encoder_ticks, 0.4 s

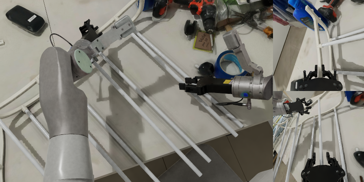R joints -15 58 -37 -128 76 0 -25, 346 -129 82, 75 43 -51, 14 -85 -51, 35. L joints -57 18 61 -58 6 7 -35, 641 -27 107, 54 -61 -58, -76 -6 -65, 14. Camera 191 195 800, 30 -25 -92, -64 -76 0
1880,2703,1632,590,2915,2046,1761,35,1401,2250,2737,1394,2113,2132,1649,14

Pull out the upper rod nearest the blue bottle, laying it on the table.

1885,2688,1624,609,2914,2045,1776,0,1401,2250,2737,1394,2113,2132,1649,0
